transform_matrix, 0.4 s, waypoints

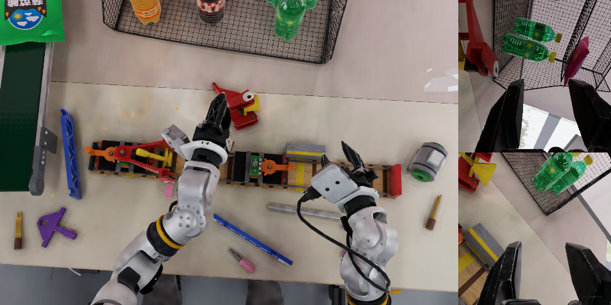R 332 -209 159, 88 20 -43, 44 -66 61, 36. L 415 -10 160, 95 -21 -24, 28 18 94, 36. Camera 139 -29 850, 26 1 -97, 3 -100 0
right matrix: 0.163 0.445 0.881 0.332 0.725 -0.660 0.199 -0.209 0.670 0.606 -0.430 0.159; gripper: 0.036
left matrix: 0.158 0.277 0.948 0.415 0.961 0.179 -0.213 -0.010 -0.229 0.944 -0.238 0.160; gripper: 0.036

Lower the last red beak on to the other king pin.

right matrix: 0.164 0.446 0.880 0.332 0.724 -0.661 0.199 -0.209 0.670 0.604 -0.431 0.159
left matrix: 0.168 0.263 0.950 0.415 0.959 0.180 -0.220 -0.011 -0.228 0.948 -0.222 0.089
